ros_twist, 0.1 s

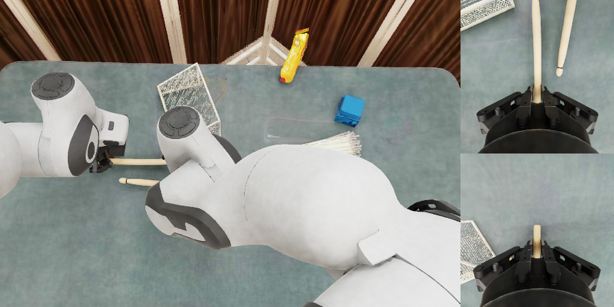R 462 74 37, -3 0 -100, -100 3 3, 15. L 516 302 42, -2 3 -100, -100 -5 2, 15. Camera 221 -18 852, 38 1 -92, 6 -100 2

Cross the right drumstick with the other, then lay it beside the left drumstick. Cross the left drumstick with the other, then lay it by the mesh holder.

right_twist: {linear: {x: -0.001, y: 0.000, z: -0.022}, angular: {x: -0.02, y: 0.02, z: -0.01}}
right_gripper: {position: 0.000}
left_twist: {linear: {x: 0.000, y: 0.000, z: -0.027}, angular: {x: 0.00, y: 0.00, z: 0.00}}
left_gripper: {position: 0.000}
